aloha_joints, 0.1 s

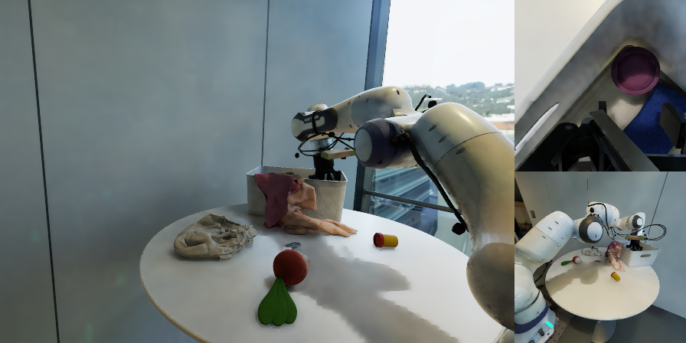R joints -27 48 -7 -46 -4 88 -17, 609 -410 86, -19 -5 -98, 26 96 -10, 53. Camera 32 486 331, 73 -66 -15, -67 -74 4
[-0.475, 0.842, -0.129, -0.809, -0.069, 1.538, -0.303, 0.60]

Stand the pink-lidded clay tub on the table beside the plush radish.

[-0.472, 0.868, -0.129, -0.817, -0.074, 1.544, -0.309, 0.60]
